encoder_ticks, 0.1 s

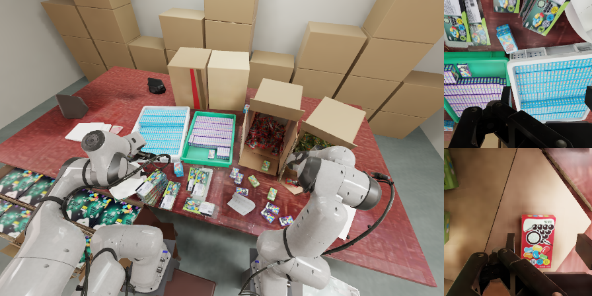R joints -23 20 -1 -129 2 149 -101, 496 -529 61, 0 1 -100, -96 27 0, 74. L joints 3 -62 7 -161 4 127 6, 353 360 394, 47 2 -88, 2 100 3, 88. Camera -114 -45 1078, 64 4 -77, 9 -100 2
1786,2279,2035,585,2068,3743,897,74,2082,1342,2126,216,2095,3497,2122,88

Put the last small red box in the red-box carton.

1790,2284,2032,590,2064,3743,909,74,2082,1342,2126,216,2095,3497,2122,88
